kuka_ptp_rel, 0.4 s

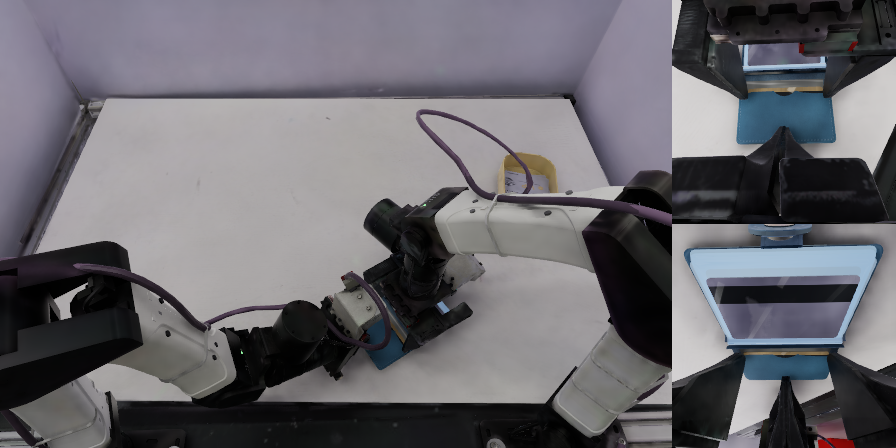R joints 40 97 54 -48 1 101, 189 -100 16, 1 -1 -100, -86 -51 0, 85. L joints -69 99 25 48 -9 -5, 161 -51 22, 46 -78 -43, -86 -51 1, 0. Camera -123 2 705, 59 -2 -80, -3 -100 0

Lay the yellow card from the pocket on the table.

R: PTP_REL {A1 -6.98, A2 -1.37, A3 3.17, A4 -4.53, A5 -0.01, A6 -10.56}
R: GRIP(77.4)
L: PTP_REL {A1 0.19, A2 0.08, A3 0.17, A4 -0.35, A5 0.27, A6 0.09}
